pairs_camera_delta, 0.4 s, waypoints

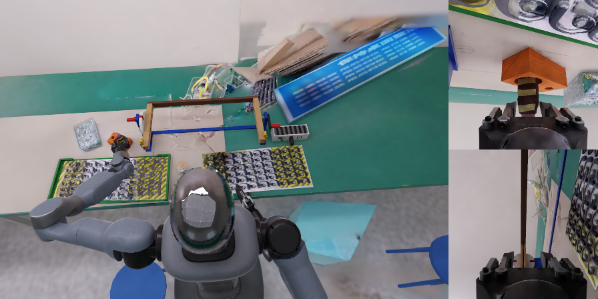R 58 179 1115, -53 -73 43, 1 50 86, 43. L -573 -65 1356, -36 -53 77, -92 35 -19, 39. Camera 1245, 0 -47 -88

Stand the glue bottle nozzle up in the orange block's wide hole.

R: position x=+0 y=+0 z=+0 rotation rx=-0.1 ry=+0.0 rz=-0.1 grip=+1 | L: position x=+0 y=+4 z=+4 rotation rx=-0.2 ry=-0.1 rz=+0.0 grip=+23
